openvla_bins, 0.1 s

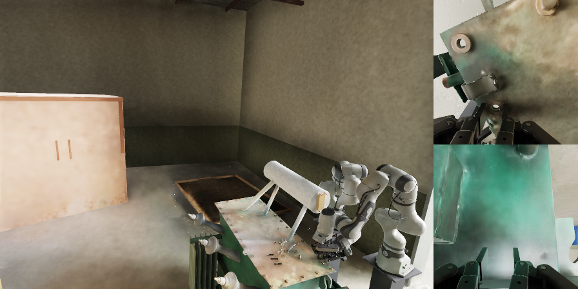R 713 775 1601, -86 43 -28, 41 23 -88, 35. L 666 722 1509, 1 94 35, -99 -3 11, 24. Camera 1097, 0 -97 -26

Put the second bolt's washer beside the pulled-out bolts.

128 128 128 128 128 128 103 128 127 128 128 128 128 98
